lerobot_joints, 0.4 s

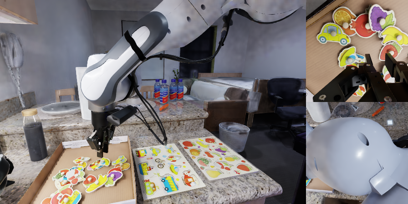R joints 25 22 10 -109 -4 136 -9, 533 371 99, 4 8 -100, -73 68 2, 27. Camera 10 421 413, 87 -43 -25, -44 -90 0
{"j1.pos": 25.3, "j2.pos": 22.5, "j3.pos": 9.8, "j4.pos": -108.6, "j5.pos": -3.6, "j6.pos": 136.0, "j7.pos": -8.7, "grip.pos": 30}

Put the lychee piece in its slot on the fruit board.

{"j1.pos": 32.1, "j2.pos": 42.7, "j3.pos": 10.8, "j4.pos": -77.4, "j5.pos": -9.2, "j6.pos": 120.1, "j7.pos": -10.4, "grip.pos": 31}
